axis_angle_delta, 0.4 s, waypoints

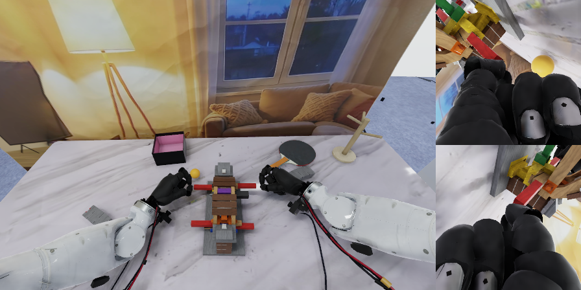R 534 -144 82, 0 93 -37, -94 13 32, 0, tips -44 -125 185, -36 -129 188, -50 -116 104, -25 -109 113, -14 -106 107. L 539 89 77, 27 -95 -18, 96 26 6, 0, tips -10 133 200, -4 126 193, -23 116 122, -2 109 119, 11 106 112. Camera 164 -9 619, 72 1 -69, 0 -100 -2

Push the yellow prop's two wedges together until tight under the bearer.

right position: 0.5 0.6 -0.2; rotation: -0.57 -0.09 -0.82 0.7; thumb: 0.0 0.0 0.0; index: 0.0 0.0 0.0; middle: 0.0 0.0 0.0; little: 0.0 0.0 0.0
left position: 0.1 0.4 -0.2; rotation: 0.51 0.02 0.86 0.5; thumb: 0.0 0.0 0.0; index: 0.0 0.0 0.0; little: 0.0 0.0 0.0
